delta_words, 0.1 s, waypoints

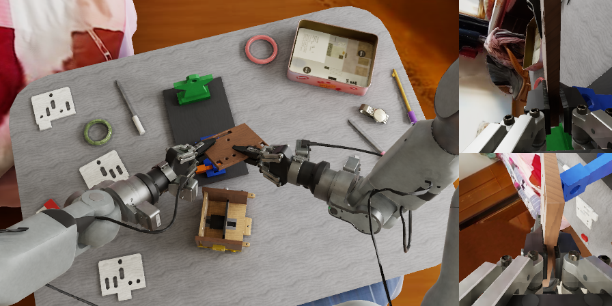R 15 1048 367, -88 25 40, 2 87 -50, 8. L -37 1061 387, 68 35 64, 2 87 -50, 8. Camera 1254, 0 95 33, 100 0 0

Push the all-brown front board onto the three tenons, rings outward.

R up 1 tipaway 0 close 8 L right 1 tipaway 0 open 13
